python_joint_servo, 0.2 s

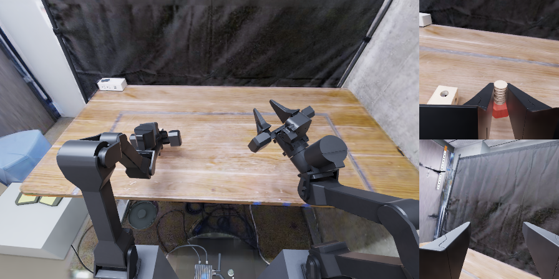R joints 13 71 23 72 -21 -1, 330 -112 304, 76 54 37, 52 -84 16, 52. L joints -2 109 36 58 -3 -7, 469 241 78, 97 2 -26, 4 -99 10, 9. Camera -105 23 626, 70 2 -72, 3 -100 0
right.servo_j([0.225, 1.236, 0.393, 1.250, -0.362, -0.017])
right.gripper.move(0.052)
left.servo_j([-0.034, 1.910, 0.636, 1.012, -0.052, -0.120])
left.gripper.move(0.009)

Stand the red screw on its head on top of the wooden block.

left.servo_j([0.003, 1.935, 0.545, 1.157, -0.092, -0.058])
left.gripper.move(0.000)
